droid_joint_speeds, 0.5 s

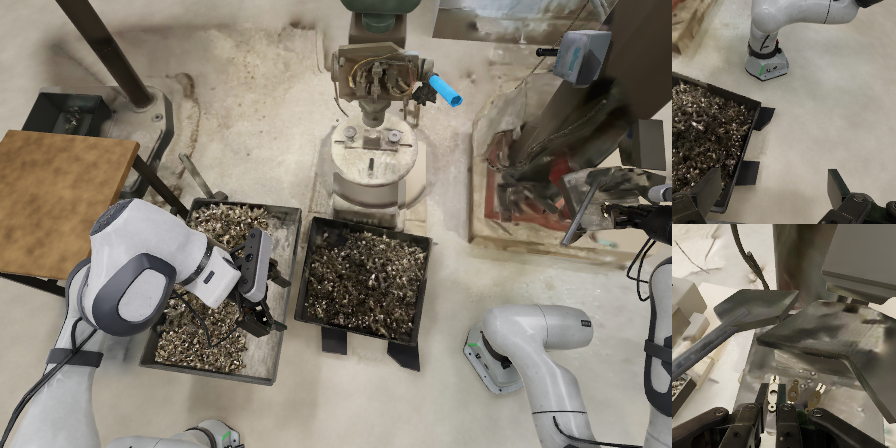R joints -20 -82 -27 -145 -10 103 -28, 177 -696 532, 65 -8 -76, -12 -99 0, 10. L joints -23 -27 -12 -107 -42 81 62, 189 82 600, -36 -47 -80, -92 30 24, 88. Camera 6 10 1319, 40 -10 -91, -31 -95 -4

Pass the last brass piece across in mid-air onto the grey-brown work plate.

[-0.08, 0.02, -0.02, -0.09, 0.05, 0.09, -0.07, 1.00, 0.00, 0.00, 0.00, 0.00, 0.00, 0.00, 0.00, 0.00]
